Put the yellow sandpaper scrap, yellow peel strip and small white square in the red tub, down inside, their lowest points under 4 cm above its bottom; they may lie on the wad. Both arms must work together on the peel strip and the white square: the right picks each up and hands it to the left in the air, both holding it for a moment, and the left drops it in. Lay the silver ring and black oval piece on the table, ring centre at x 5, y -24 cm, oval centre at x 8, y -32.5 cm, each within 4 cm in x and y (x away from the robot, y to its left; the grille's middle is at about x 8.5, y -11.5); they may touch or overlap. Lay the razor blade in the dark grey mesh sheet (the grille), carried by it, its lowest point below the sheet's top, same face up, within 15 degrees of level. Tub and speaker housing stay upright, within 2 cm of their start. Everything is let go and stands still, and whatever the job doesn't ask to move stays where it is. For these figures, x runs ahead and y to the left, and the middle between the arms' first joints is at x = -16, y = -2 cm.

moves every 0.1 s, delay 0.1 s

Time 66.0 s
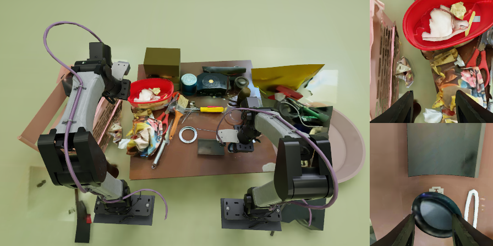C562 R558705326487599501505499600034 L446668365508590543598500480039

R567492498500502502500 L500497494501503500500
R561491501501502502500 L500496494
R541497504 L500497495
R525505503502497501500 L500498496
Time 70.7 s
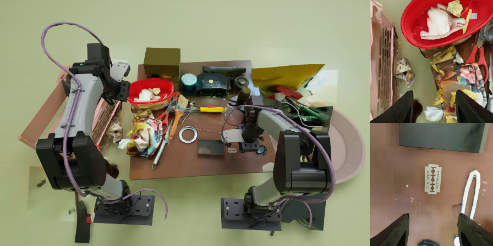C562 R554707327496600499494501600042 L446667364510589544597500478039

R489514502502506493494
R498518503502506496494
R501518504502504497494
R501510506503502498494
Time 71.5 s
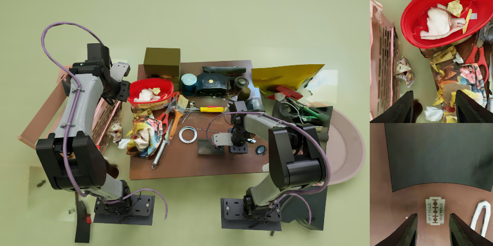C562 R551714327501600499500501600029 L446667364510589544597500478039

R500499502
R500499502
R500499502
hold
hold
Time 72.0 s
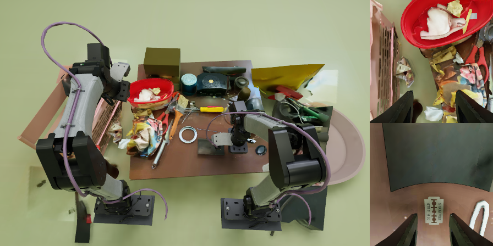C562 R551714327502600500499500600029 L446667364510589544597500478039

hold
R500504501
R501508501
R501510500
R502511497
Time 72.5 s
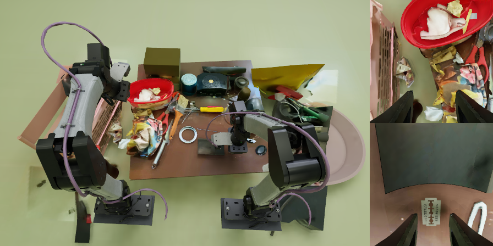C562 R551715328502600500499500600029 L446667364510589544597500478039

R502509495
R502507495
R502505496
R502504497
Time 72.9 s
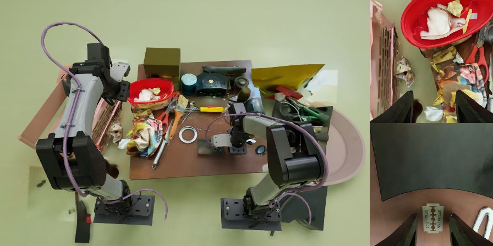C562 R551716327502600500499500600029 L446667364510589544597500478039

R502504496
R502504496
R502504496500500500495
R502504496500500500495
R502504496499500499494
R501504496499500499494
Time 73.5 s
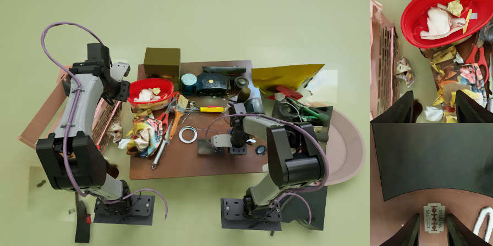C562 R551716327502600501499499600024 L446667364510590544597500478039

R502504497499500499494
R501504498499500500494
R501504498499500500494
R501504498499500500494
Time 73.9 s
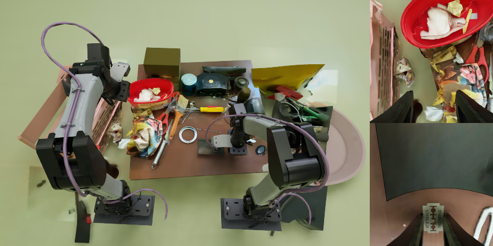C562 R551716327502600500499500600018 L446667364510590544597500478039

R502504498499500499495
R502504498499500499495
R502504498499500499507
R501504498
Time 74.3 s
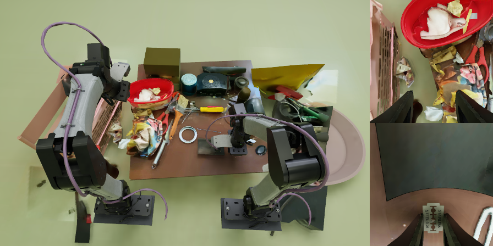C562 R551716327502600500499500600017 L446667364510590544597500478039

R501504498
R501504498
R501504498
R501504498
R501504498
R501504498
R501504498
R501504498
R501504498
R501504498
R501504498
R500496503503500501500
R499488508507500501500
R499483510510500502500
R499479514511500502500
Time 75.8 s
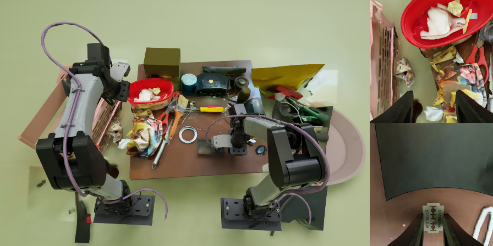C562 R551715328501600505499495600017 L446667364510590544597500478039

R499475507507500501500
R499473499502500500500
R490457496498501500500
R480440498496502500500
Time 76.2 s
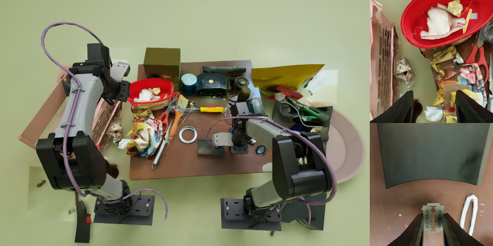C562 R551710328501600507499493600017 L446667364510590544597500478039

R460455503496503501500
R448481500494505500500
R452511493491506499500
R461524495491508498500
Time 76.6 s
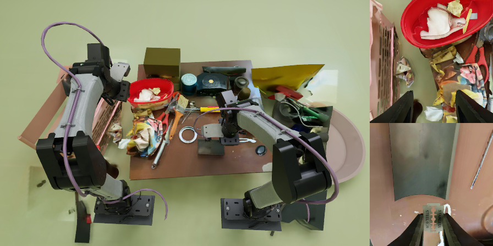C562 R536702330501600504495496600017 L446667364510590544597500478039

R474516502496509499500
R479506510501508501500
R485497512504506503500
R490494511504504503500
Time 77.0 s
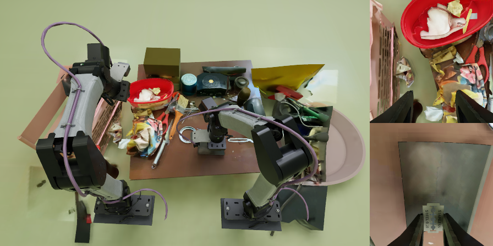C562 R530709328504600497501503600017 L446667364510590544597500478039

R493492509503503502500
R494492507502502502500
R494492506502501502500
R494492507
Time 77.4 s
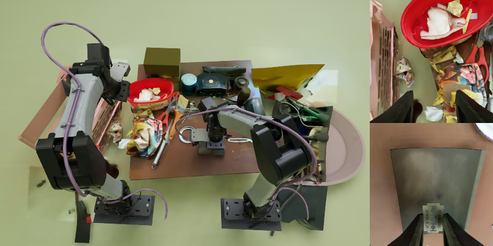C562 R529709330503600499502501600017 L446667364510590544597500478039

R495494505
R497495502
R499498499
R499498498
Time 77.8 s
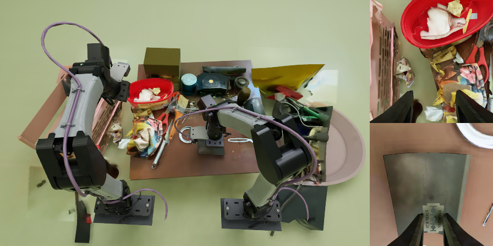C562 R529708331502600501503499600017 L446667364510590544597500478039

R499498499
R499499499
hold
hold
